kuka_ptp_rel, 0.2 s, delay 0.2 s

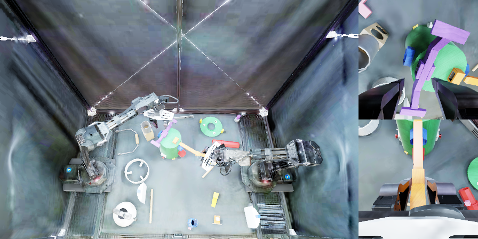R joints -3 -17 32 -19 49 -140, 68 -116 188, 26 42 -87, 84 -54 0, 21. L joints 36 16 -20 -12 95 -42, 210 95 237, -18 -9 -98, -23 -96 13, 38. Camera -248 10 1228, 45 -1 -89, 0 -100 1

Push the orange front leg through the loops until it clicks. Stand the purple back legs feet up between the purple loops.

R: GRIP(0.0)
L: PTP_REL {A1 -1.84, A2 2.57, A3 -3.80, A4 3.57, A5 1.20, A6 4.32}
L: GRIP(38.4)
